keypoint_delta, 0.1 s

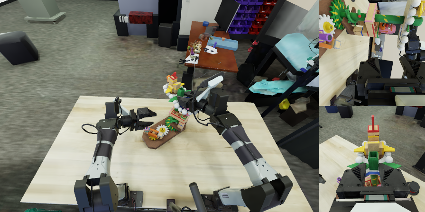R 131 515 496, -58 27 77, 80 3 59, 34. L -27 581 389, 91 25 32, 24 -97 7, 57. Camera 865, 2 78 63, 100 -2 0

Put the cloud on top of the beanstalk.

R525478482484523466486544475 L500500500501496501499505500
